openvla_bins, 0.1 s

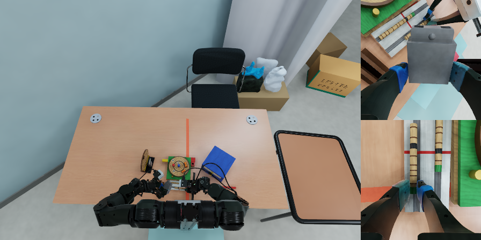R 37 421 1255, -50 39 77, 10 -86 50, 7. L -85 393 1163, 69 30 66, 59 29 -75, 46. Camera 1320, 0 -51 -86

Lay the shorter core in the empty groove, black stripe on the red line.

128 128 128 128 129 128 0 128 128 128 128 128 128 7
